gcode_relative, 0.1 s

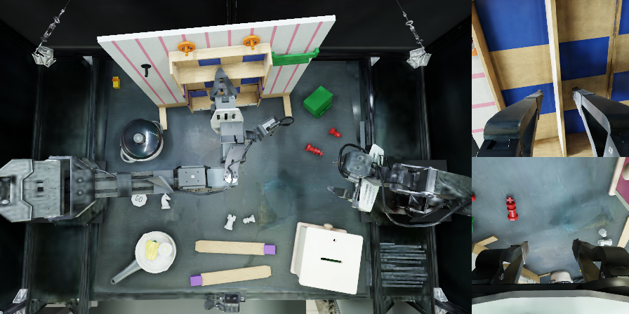R 41 -269 153, 10 55 -83, -94 32 10, 59. L 247 22 285, 99 4 -12, -12 3 -99, 30. Camera 15 -2 855, 11 -1 -99, 0 -100 1

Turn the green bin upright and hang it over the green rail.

T1 G91 G1 X-4.5 Y-1.1 Z13.2 A0.4 B1.0 C3.6 S58.6
T2 G91 G1 X-8.0 Y0.2 Z0.8 A0.0 B0.0 C0.0 S29.8
